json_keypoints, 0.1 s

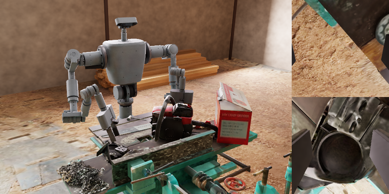R 506 -296 102, 18 27 -95, 77 -64 -4, 58. L 352 267 78, -8 3 -100, -57 -82 2, 88. Camera 1908 -841 891, -83 44 -34, 47 88 0
{"right": {"points": [485.2, -328.1, 215.3, 476.6, -271.1, 103.1, 536.3, -321.1, 100.2]}, "left": {"points": [361.9, 263.7, 197.3, 321.5, 223.3, 78.8, 383.2, 311.4, 76.6]}}

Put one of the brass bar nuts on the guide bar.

{"right": {"points": [526.0, -352.8, 215.4, 528.9, -299.2, 101.3, 577.6, -359.8, 100.5]}, "left": {"points": [360.6, 259.9, 197.5, 319.9, 219.6, 79.0, 382.1, 307.9, 76.9]}}
